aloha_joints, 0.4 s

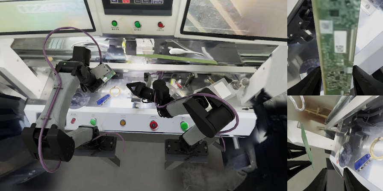R joints 39 86 21 55 -23 65, 256 65 165, 45 88 -16, 25 -29 -92, 19. L joints -1 63 61 -65 4 44, 242 215 201, 38 -8 -92, -67 -71 -22, 38. Camera -178 -31 857, 48 3 -87, 5 -100 -1
[-0.009, 1.103, 1.066, -1.136, 0.074, 0.765, 0.42, 0.688, 1.504, 0.366, 0.965, -0.406, 1.134, 0.21]

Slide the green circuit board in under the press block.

[-0.009, 1.103, 1.066, -1.136, 0.074, 0.765, 0.31, 0.696, 1.474, 0.436, 1.034, -0.463, 1.158, 0.21]
